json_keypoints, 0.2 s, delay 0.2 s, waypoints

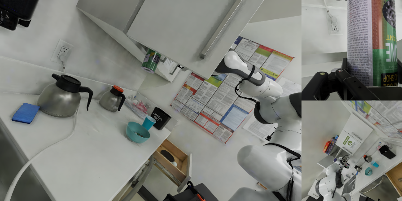R 562 331 519, 48 70 -53, -75 64 17, 66. Camera 73 659 381, 70 -70 -15, -54 -65 53
{"arm": {"points": [504.4, 247.3, 582.7, 594.0, 303.9, 511.8, 529.0, 358.9, 526.2]}}

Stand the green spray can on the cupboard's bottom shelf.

{"arm": {"points": [535.3, 255.0, 691.6, 614.8, 325.1, 630.8, 580.1, 354.3, 636.3]}}
